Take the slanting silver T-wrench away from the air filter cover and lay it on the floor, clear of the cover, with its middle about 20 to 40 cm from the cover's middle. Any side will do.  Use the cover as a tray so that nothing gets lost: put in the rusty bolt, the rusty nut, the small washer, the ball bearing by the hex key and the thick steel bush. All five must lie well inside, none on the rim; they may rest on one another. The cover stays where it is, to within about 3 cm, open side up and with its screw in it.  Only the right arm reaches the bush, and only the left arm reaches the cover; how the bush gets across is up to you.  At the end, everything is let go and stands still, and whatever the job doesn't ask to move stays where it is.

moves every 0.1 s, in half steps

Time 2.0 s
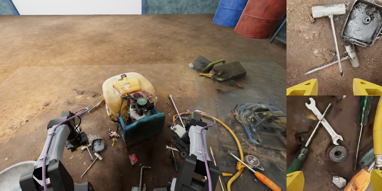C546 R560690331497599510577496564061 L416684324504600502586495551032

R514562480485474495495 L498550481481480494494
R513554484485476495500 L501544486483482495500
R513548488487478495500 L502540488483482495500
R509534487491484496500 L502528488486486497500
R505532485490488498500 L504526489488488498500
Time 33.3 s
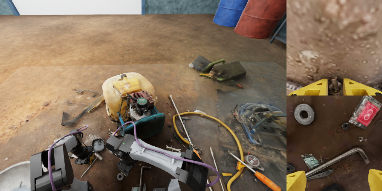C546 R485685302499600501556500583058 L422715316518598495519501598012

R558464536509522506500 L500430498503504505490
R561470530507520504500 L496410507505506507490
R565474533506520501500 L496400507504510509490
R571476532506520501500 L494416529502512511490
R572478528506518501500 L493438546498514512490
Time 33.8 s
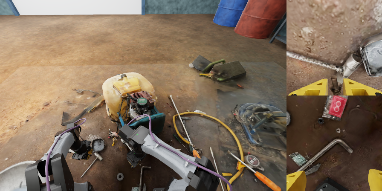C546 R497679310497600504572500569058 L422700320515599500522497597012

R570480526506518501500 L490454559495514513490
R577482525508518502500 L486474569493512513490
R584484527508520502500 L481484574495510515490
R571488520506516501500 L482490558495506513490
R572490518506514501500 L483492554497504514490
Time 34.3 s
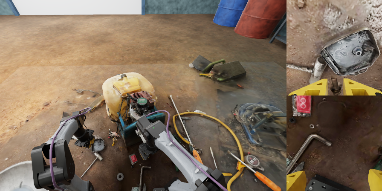C546 R511677316497600506583499556058 L421697334512599498531498595012

R574494519506516501500 L482492549498504512490
R566496515506514501500 L483492544498502512490
R569498512507514504500 L487504536498502512490
R571502510507514504500 L490514529498502512490
R563502510507512504500 L491514525500502510490
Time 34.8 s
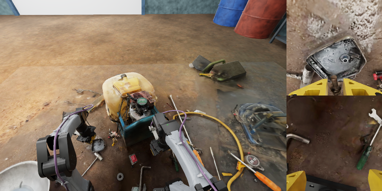C546 R527677320499600507592498540058 L421699340510599496533501594012

R563504512509512504500 L491518527502500511490
R564506515511512504500 L489520526506498511490
R558506514511512504500 L489518524506498511490
R557506519515512505500 L490526518504498509490
R552506525517510505500 L491528513502498509490
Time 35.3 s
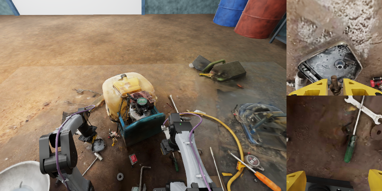C546 R541680319500600505596499527058 L421702343509600497533500594012

R554506527517512505500 L494532509500498508490
R533502527518504503500 L494522511500498508490
R528502526516500503500 L494520511500498508490
R526506525516500503500 L492518511502498509490
R528506524514504503500 L492518509500498508490
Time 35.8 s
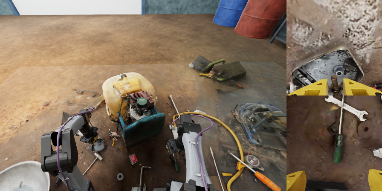C546 R549681320499600507598500518058 L422706343509600497532500595012

R524508525512502502500 L492518509500500508490
R520506524512502502500 L492516509500500508490
R520504524514502501500 L493514507500500508490
R520502524514502501500 L493514507500498508490
R518502524514502501500 L493514507500498508490
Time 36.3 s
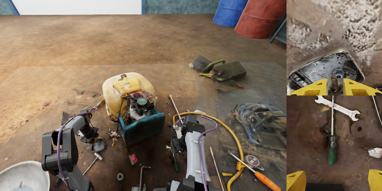C546 R553682321499600508599500514058 L422707343509600497532500595012

R516504522512500500500 L493514507500498508490
R512502523512498500500 L493512507500500508490
R506502520512498500500 L491510506500500508490
R504500521512498500500 L491508506500500508490
R502500519512498500500 L491508504498500508490
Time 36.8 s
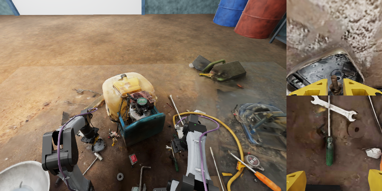C546 R555682321499600508599500513058 L423708343509600497532500595012

R502500519512498500500 L491508504498500508490
R502500519512498500500 L491508504498500508490
R502500519512498500500 L491506504500500508490
R502500519512498500500 L491506504500500508490
R502500519512498500500 L491506504500500508490
R503498515510498500500 L491504506500500508490
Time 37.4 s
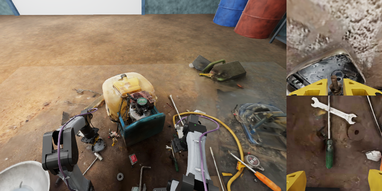C546 R555682322498599510599500513058 L423708343509600497532500595012

R502496511508498500500 L491504506500500508490
R501496506 L491504506500500508490
R501496504 L491504506500500508490
R502496502 L491504506500500508490
L491504506501500506490
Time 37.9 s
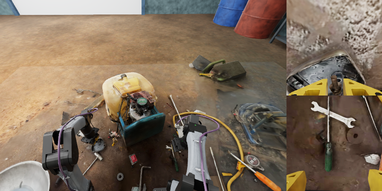C546 R555682323498599512599500514058 L422709343507600497532501595012

L493504505
L495502503
L495500503
hold
hold
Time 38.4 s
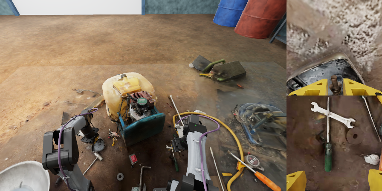C546 R555682324498599513599500514058 L422709344506600497532501595012

hold
hold
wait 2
L500504502
L502510502
L504514503
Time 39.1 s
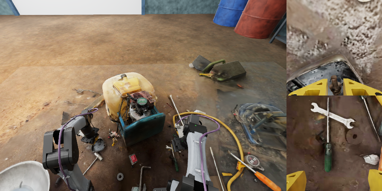C546 R555682324498599513599500514058 L421709344505600498532501595012

L506518501
L507516497498498500514
L505510497498498500509
L505506497500498500507
L503504495
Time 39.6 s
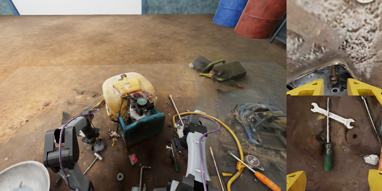C546 R555682324498599513599500514058 L422711345505600498531501595020

L503504495
L503502495
L504474491500502500500
L505450487498504500500
L515414474500518500500
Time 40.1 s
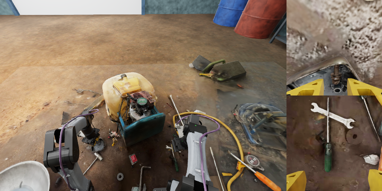C546 R555682324498599513599500514058 L422711343506600496531502595020

L525380466502532500500
L541392449504538501509
L553426429502538500509
L561464410496536501507
L547488418492526500500
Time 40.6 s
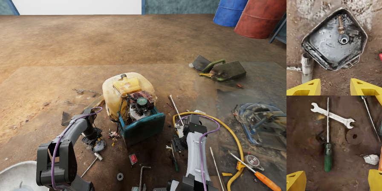C546 R555682324498599513599500514058 L431698335504600499549499587027

L544488423494526501509
L545486427500526500509
L553486417500528500505
L542484433500524500500
L543486435500524500508
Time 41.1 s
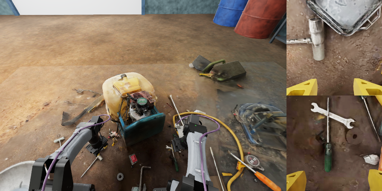C546 R555682324498599513599500514058 L440697324503600498562500578035

L548490432500524500508
L556492421498528500505
L551490428500534500505
L543490437500538500505
L538494442498544502507
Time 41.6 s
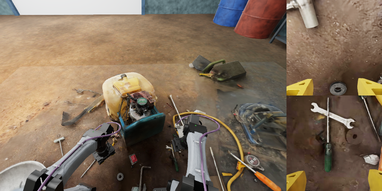C546 R555682324498599513599500514058 L452697313503600498579499561043

L538494444498548502505
L537494446500552502506
L537494446500554502505
L537492448500556502507
L537494448500556502505
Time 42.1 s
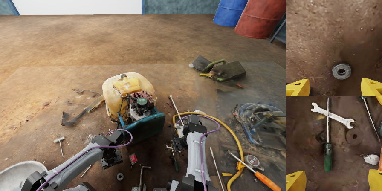C546 R555682324498599513599500514058 L462696305502600498595499531050

L534496452502556502506
L532500453502554502505
L522510462502554502500
L516522471502554502500
L508532481502552500500
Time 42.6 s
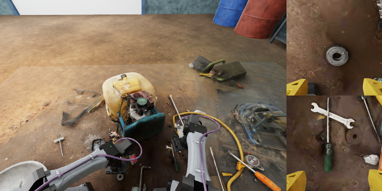C546 R555682324498599513599500514058 L468699297499600498600501498054

L508538491504550499500
L506528499505536497500
L508526502505532497500
L507522504505530497500
L506524501503528496500
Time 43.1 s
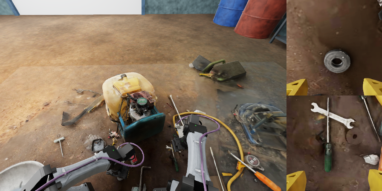C546 R555682324498599513599500514058 L469705296498600499598502479054

L504518501502522498500
L506514501503516496500
L506516499503510496500
L503518496502508498500
L503520496500506498500
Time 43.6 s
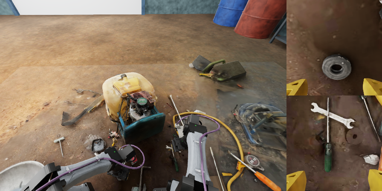C546 R555682324498599513599500514058 L469708296498600499596502473054

L505516497
L504510499
L504506499
L502502498
L501502496
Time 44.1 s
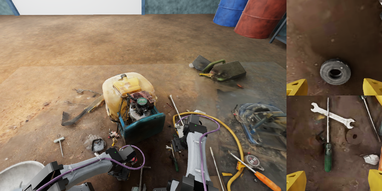C546 R555682324498599513599500514058 L470710296499600500596501473054

L501502496
L499502496
L499502496
L499502496
L499502496
L499502496
L501500496
hold
L502498498
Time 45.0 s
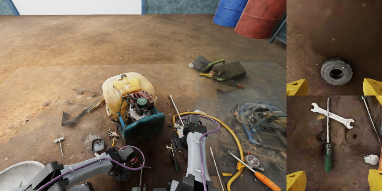C546 R555682324498599513599500514058 L469710296498600499596502472054

L502498498
L502506498
L502512498
L502516498
L504518501
L504518501
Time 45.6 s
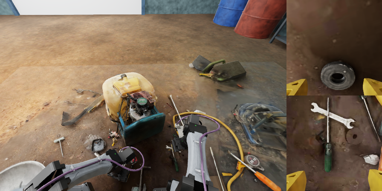C546 R555682324498599513599500514058 L469712296498600499596501472054

L506518499
L506514499
L506510501
L506504501
L504502501
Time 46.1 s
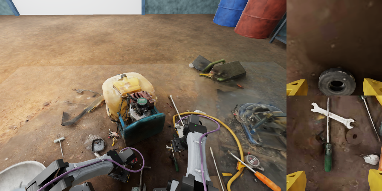C546 R555682324498599513599500514058 L469715296499600500596501471054

hold
hold
hold
L501506496
L501510496
L501510496500498500460
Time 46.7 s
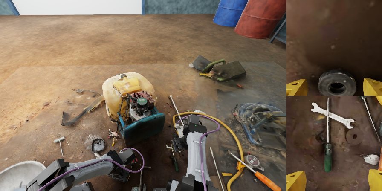C546 R555682324498599513599500514058 L469716296499600500596501471046

L503504496500498500460
L501504496500498500462
L501504496500498500463
L501504496500498500463
L497480493
L492456490
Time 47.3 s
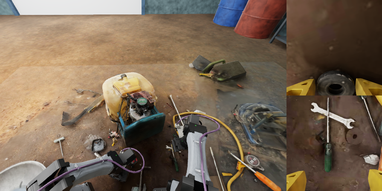C546 R555682324498599513599500514058 L469715295499600500596501470038

L489414492
L491376496
L469386510
L434418514495496505490
L404450512490496510490
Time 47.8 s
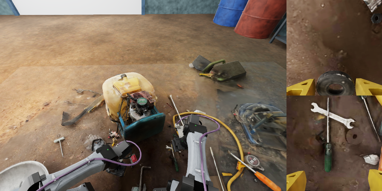C546 R555682324498599513599500514058 L465700299502600503597499474038

L403468516490502508490
L412472523495506503490
L417476530498510500490
L443478521500512498490
L448480528500514498490
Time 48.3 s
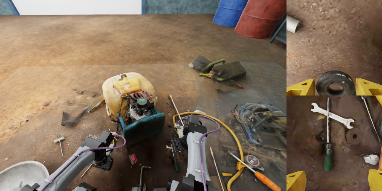C546 R555682324498599513599500514058 L449698304499600498598501479038

L447480541502512498490
L434480554502504498490
L455484544502506498490
L461484553504506499490
L460484568507502497490
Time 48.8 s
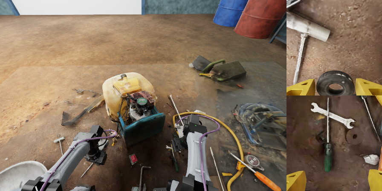C546 R555682324498599513599500514058 L438697311499600496597500478038

L448484586507496497490
L460486570509496498490
L464486570508498500490
L461486574508496500490
L461486574508494500490
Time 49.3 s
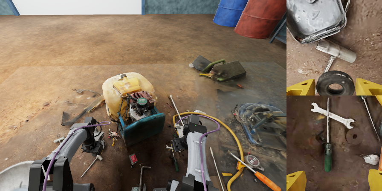C546 R555682324498599513599500514058 L430698323500600496598500482038

L459488573508492500490
L462486568508492502490
L467498565506492501490
L473510556506494501490
L482522537506496499490
